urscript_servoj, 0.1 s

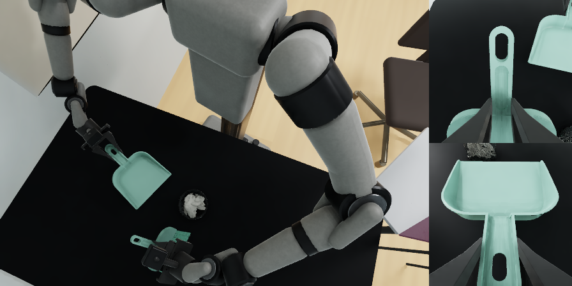R joints -15 77 -55 -96 25 -30 -41, 343 -210 110, 12 82 -56, 99 -16 -3, 30. L joints -24 51 -46 -94 24 -5 -47, 485 75 162, 12 -85 -51, -99 -14 0, 18. Torso joints 709. Base. Camera 362 186 868, -28 -19 -94, -55 84 0
servoj([-0.2619, 1.3383, -0.9615, -1.6728, 0.4429, -0.5168, -0.7239]) # right
rq_move(169) # right
servoj([-0.4181, 0.8882, -0.8056, -1.6361, 0.4250, -0.0895, -0.8212]) # left
rq_move(204) # left
set_torso([0.709])
set_base([0.000, 0.000, 0.0000])

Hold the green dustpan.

servoj([-0.1974, 1.2468, -0.9114, -1.5585, 0.4046, -0.5777, -0.7319]) # right
rq_move(255) # right
rq_move(255) # left
set_base([0.000, 0.000, 0.0002])
